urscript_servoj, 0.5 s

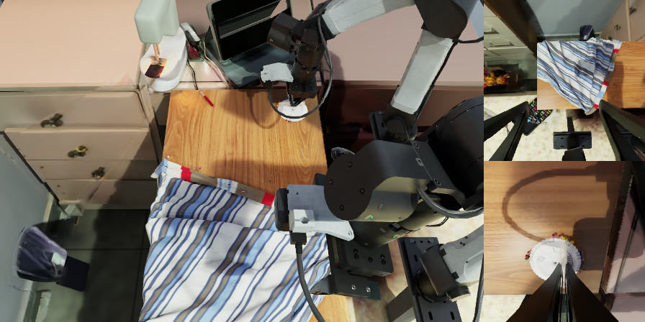R joints -32 90 47 -41 -4 -31, 234 -301 21, 13 0 -99, 0 -100 0, 7. L joints 13 77 98 -84 7 10, 274 212 307, 47 -1 -88, 1 -100 1, 98. Camera 368 405 797, 0 -56 -83, -100 0 0
servoj([-0.5516, 1.5724, 0.8253, -0.7151, -0.0709, -0.5474]) # right
rq_move(236) # right
servoj([0.2213, 1.3364, 1.7087, -1.4616, 0.1152, 0.1802]) # left
rq_move(0) # left

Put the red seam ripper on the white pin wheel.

servoj([-0.5516, 1.5477, 0.8619, -0.7743, -0.0708, -0.5472]) # right
rq_move(201) # right
